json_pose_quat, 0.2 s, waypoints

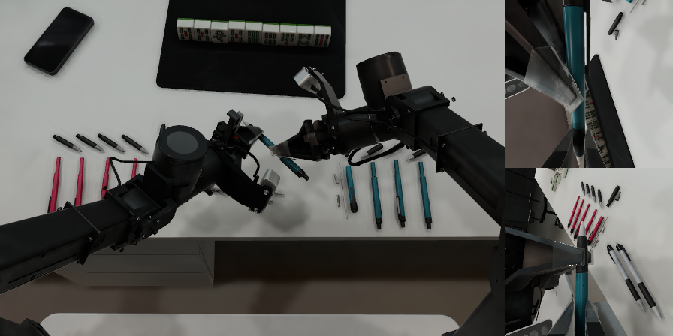R 315 -46 139, -7 88 -47, 41 -41 -82, 11. L 342 -1 139, 65 -63 -42, -30 30 -91, 10. Camera 0 1 850, 37 0 -93, 0 -100 0
{"right": {"position": [0.315, -0.046, 0.139], "rotation": [0.509, -0.835, -0.195, -0.079], "gripper": 0.011}, "left": {"position": [0.342, -0.001, 0.139], "rotation": [0.208, -0.326, 0.778, -0.495], "gripper": 0.010}}

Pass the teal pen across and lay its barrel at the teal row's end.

{"right": {"position": [0.314, -0.044, 0.138], "rotation": [0.507, -0.836, -0.194, -0.078], "gripper": 0.000}, "left": {"position": [0.342, -0.002, 0.140], "rotation": [0.209, -0.327, 0.778, -0.494], "gripper": 0.022}}
